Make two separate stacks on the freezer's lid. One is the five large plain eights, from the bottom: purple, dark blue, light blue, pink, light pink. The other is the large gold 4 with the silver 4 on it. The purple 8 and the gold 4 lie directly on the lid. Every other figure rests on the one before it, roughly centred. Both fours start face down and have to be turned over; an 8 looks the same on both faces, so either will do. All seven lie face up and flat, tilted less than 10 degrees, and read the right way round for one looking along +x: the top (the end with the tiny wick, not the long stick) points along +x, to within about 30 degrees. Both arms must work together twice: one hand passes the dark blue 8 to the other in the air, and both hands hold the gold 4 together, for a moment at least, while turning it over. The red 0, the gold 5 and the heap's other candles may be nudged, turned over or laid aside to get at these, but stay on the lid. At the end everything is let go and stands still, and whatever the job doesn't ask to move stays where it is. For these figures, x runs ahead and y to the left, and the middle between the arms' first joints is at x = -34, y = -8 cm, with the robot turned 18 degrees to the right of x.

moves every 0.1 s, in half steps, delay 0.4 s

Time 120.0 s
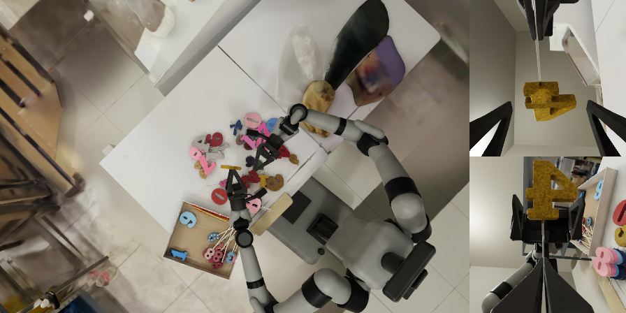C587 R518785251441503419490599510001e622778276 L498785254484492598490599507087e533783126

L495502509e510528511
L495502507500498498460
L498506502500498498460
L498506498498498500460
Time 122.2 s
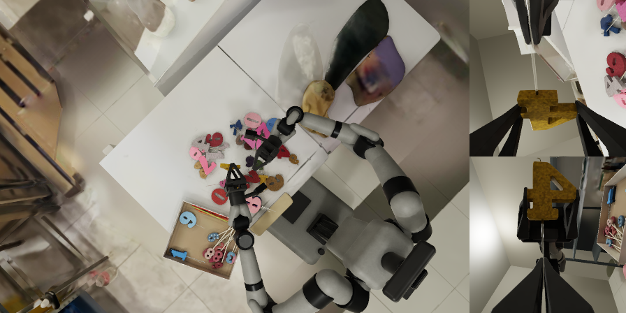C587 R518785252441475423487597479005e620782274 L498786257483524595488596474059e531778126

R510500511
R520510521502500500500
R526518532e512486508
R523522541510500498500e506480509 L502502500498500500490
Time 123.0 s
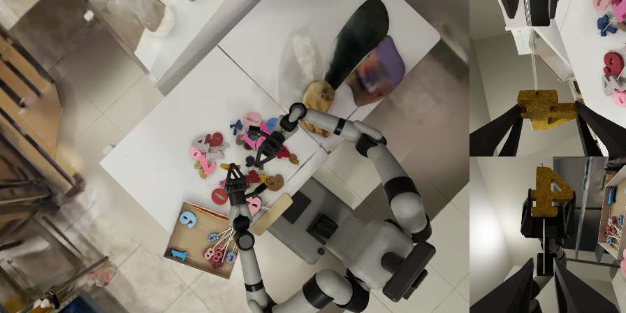C587 R521787257441475424487597479024e622780275 L498786257483526595488595472059e531778126

R476512516533504492500e485456505 L502538498464500506490
R474514514537504494500e485452505 L500538498462500504490
R478514524539504493500 L498538498464500506490
R478516528537504494500 L500536500466500506490
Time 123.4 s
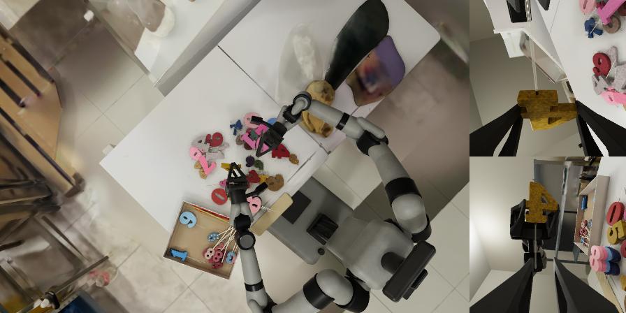C587 R522792265437493423491600498024e621776276 L499790257483537591488591461059e531777127

R476520524537506492500 L502538500464500506490
R475518518537506492500 L500536500464500506490
R474516516537504494500 L502534502464500506490
R474512516538502496500 L502534502464500506490
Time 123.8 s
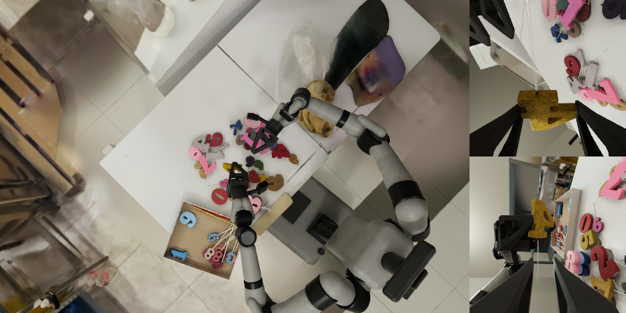C587 R517795269435516426496597524024e619769277 L500799256482559579487578439059e529773129

R474514514537502494500 L503534504464500506490
R474514512537502494496 L501534504464500506490e494510548
R474512514537502494500 L503536504464500506490e496512549
R474514516537502494500 L505538503464500504490
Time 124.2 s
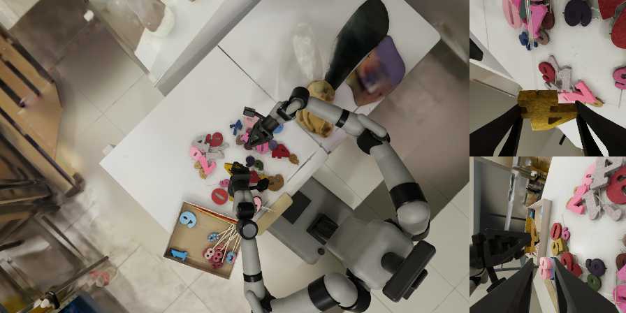C587 R513801275433538437504587549024e617764277 L501808255481577560485558420059e527772136

R472514515537502494500 L507536503464502504490
R474514516537504492500 L503532504466502506490
R474514514535504492500 L503530504467502508490
R483508509522500496500 L501520504479500506490
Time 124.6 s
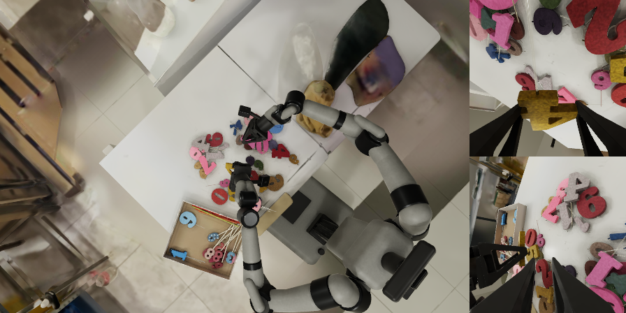C587 R508805280433557452510571570020e614761276 L502816254479590537484535408059e526773145

R485508507518500497500 L501512506486500502490
R486512514522502496500 L498512500485500505490e498470527
R486510511522502496500 L498516498485500505490e499462529
R488504502514500498500 L499504504492500503490
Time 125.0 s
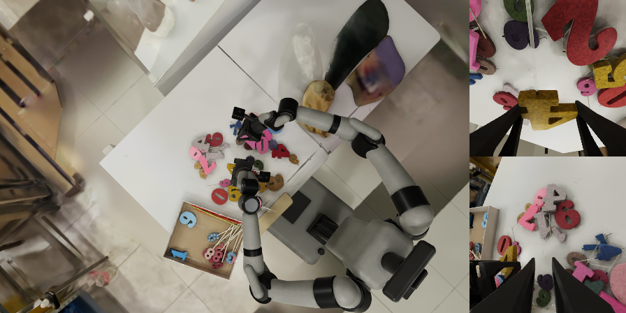C587 R504808284435570470516551584020e610759274 L503824254477596515483512402059e526772155

R490504504512500498500 L493494509498498502490
R491506506515500495500 L497500505496500501490
R489508506515500495500 L498506502494500501490e501470516
R488504502512500498500e489506494 L498504500e500464514
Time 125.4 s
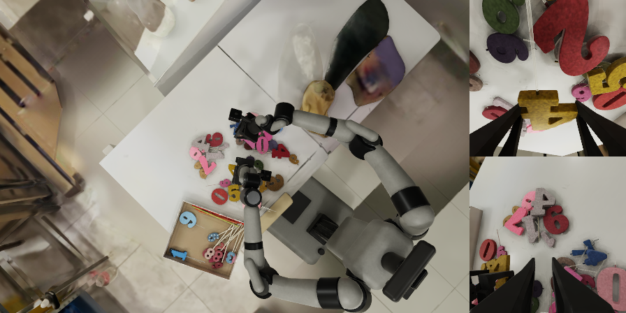C587 R501810287437575480519540590020e608759272 L504828252475597504482500402059e526769159

R492502503510500498500e493506495 L497494507
R494504501510500498500 L495492507
R495506495506498497500 L497498505
R496504490 L498500502e501486504
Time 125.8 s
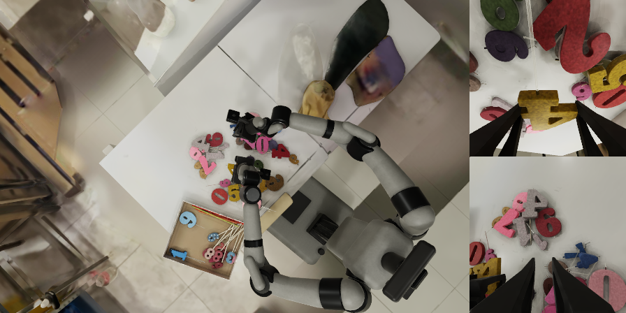C587 R500812289438578488521531593020e606758271 L504829253475597501482496402059e526766162

R496502490 Le501486504
R499502496
R501502496
R499502494
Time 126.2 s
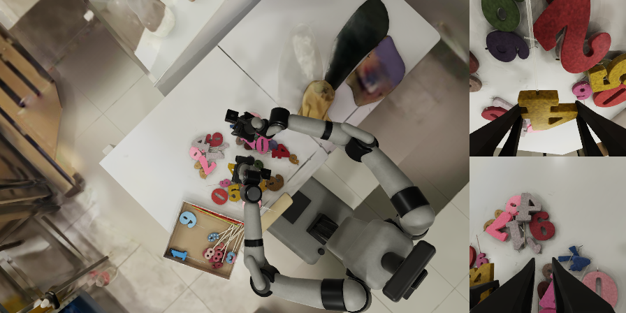C587 R499812290438578493522526594020e605759271 L504828253475597502482497402059e526764162

hold
hold
hold
hold
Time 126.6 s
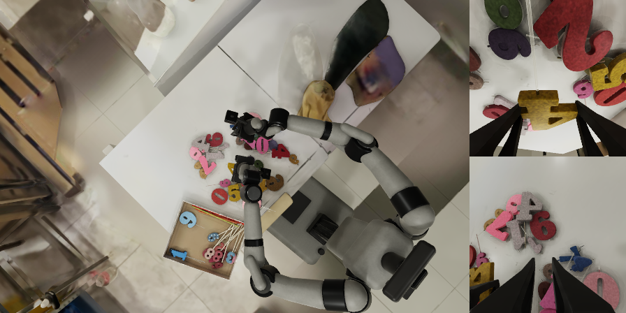C587 R499812290439579493522526594020e605759270 L503827254474597502482497402059e526763163

hold
hold
L488504502500498502490
L478508504501496506490
